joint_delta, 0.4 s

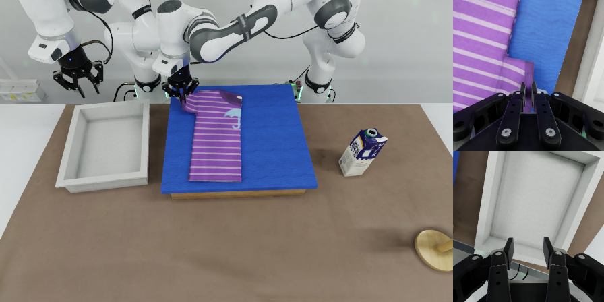R joints -3 -29 -5 -130 -3 100 -30, 390 -469 278, 0 0 -100, 41 -91 0, 42. L joints -32 29 -46 -89 23 109 -93, 294 -200 152, 2 -1 -100, 25 -97 2, 12. Camera 1051 -45 882, -58 1 -81, 0 100 1

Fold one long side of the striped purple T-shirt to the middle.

R500500500500500500500501 L616340449473358432645488
